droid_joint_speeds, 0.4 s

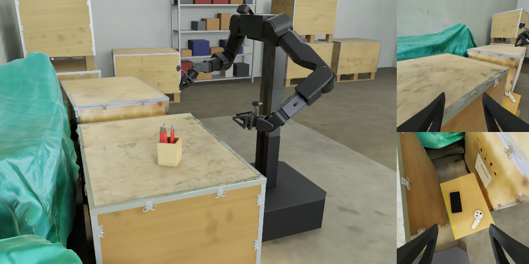R joints 4 45 27 -117 -38 -53 49, 462 -341 128, 62 -17 -77, -26 -96 0, 66. L joints -21 -51 -21 83 23 -26 51, 375 303 109, 71 -70 8, -70 -71 0, 49. Torso joints 51. Base. Camera 1108 1776 628, -32 -88 -34, -94 34 0

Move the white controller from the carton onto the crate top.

[0.00, 0.00, 0.00, 0.00, 0.00, 0.00, 0.00, 0.34, 0.00, 0.00, 0.00, 0.00, 0.00, 0.00, 0.00, 0.50, 0.000, -0.005, -0.050, 0.000]
